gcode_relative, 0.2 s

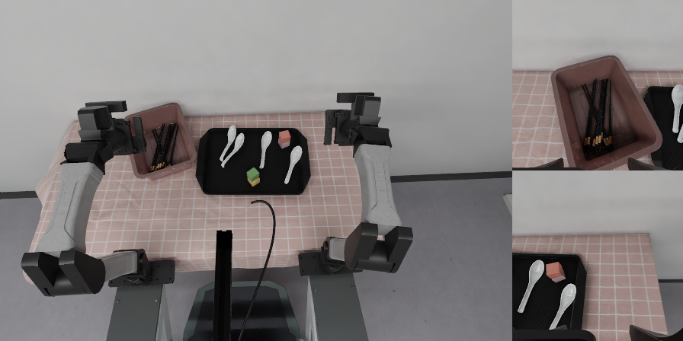R 335 -334 239, 72 2 -69, 0 -100 -4, 72. L 335 294 250, 76 -2 -65, -1 -100 2, 73. Camera -171 -49 979, 48 -3 -88, -6 -100 0

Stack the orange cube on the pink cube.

T1 G91 G1 X-2.9 Y-3.9 Z3.2 A-0.1 B1.0 C-0.2 S73.4
T2 G91 G1 X0.0 Y0.0 Z0.0 A0.0 B0.0 C0.0 S73.7
